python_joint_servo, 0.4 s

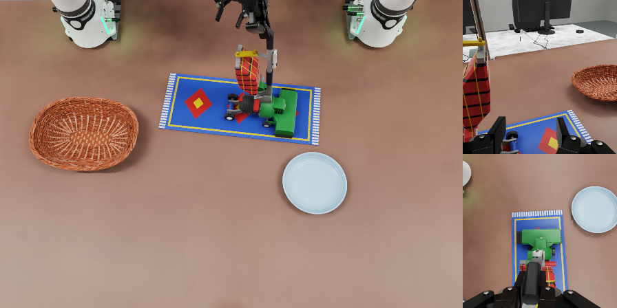R joints -3 41 88 -86 -41 105 2, 323 84 419, 4 30 -95, 99 -14 -1, 19. L joints -64 -2 -29 -141 88 121 -135, 169 -6 271, 84 -37 -40, -41 -91 -2, 59. Camera 844 27 1039, -33 -2 -94, -2 100 -2
right.servo_j([-0.048, 0.719, 1.528, -1.502, -0.711, 1.841, 0.033])
right.gripper.move(0.019)
left.servo_j([-1.113, -0.038, -0.515, -2.458, 1.532, 2.115, -2.351])
left.gripper.move(0.059)

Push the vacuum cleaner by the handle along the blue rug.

right.servo_j([-0.041, 0.714, 1.514, -1.489, -0.679, 1.838, -0.014])
right.gripper.move(0.000)
left.gripper.move(0.060)
